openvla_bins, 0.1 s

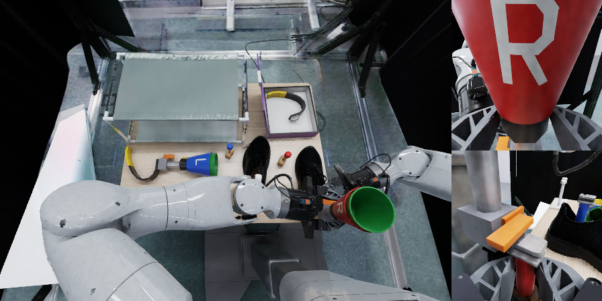R 304 152 658, -87 45 20, -39 -88 28, 21. L 295 155 532, 97 17 16, -11 94 -32, 45. Camera 792, 0 -32 -95

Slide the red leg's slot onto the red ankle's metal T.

128 128 128 128 128 128 59 128 126 129 128 128 128 0
